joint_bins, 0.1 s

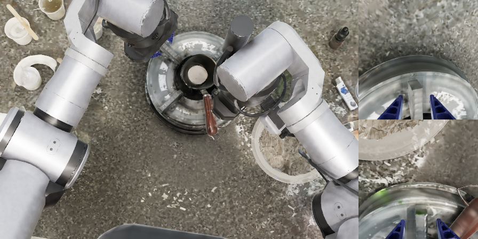R joints -64 -29 38 -80 -55 100 86, 432 -92 91, 0 0 -100, -80 60 0, 34. L joints -70 12 -9 -47 30 88 14, 541 65 92, 20 -15 -97, 79 -56 26, 31. Camera 140 -26 1048, 25 4 -97, 14 -99 0

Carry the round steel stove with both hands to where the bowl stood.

129 128 129 129 128 127 127 82 127 130 120 129 134 125 126 74
